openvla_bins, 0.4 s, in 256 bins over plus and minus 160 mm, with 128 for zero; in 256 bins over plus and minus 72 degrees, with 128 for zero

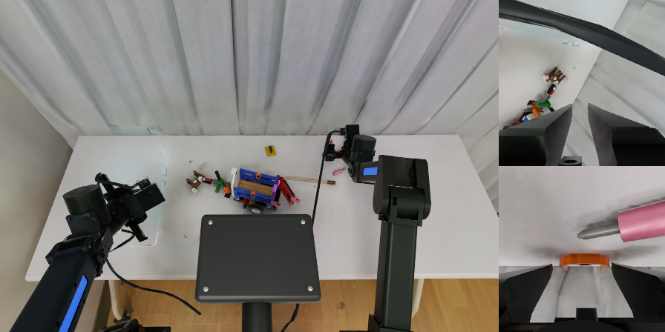R 328 -68 1027, -1 -37 93, -100 2 -1, 74. L -273 70 707, 9 -31 95, -43 -87 -24, 17. Camera 852, 0 -52 -85

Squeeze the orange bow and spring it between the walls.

128 128 129 128 128 128 100 128 128 128 128 128 128 52
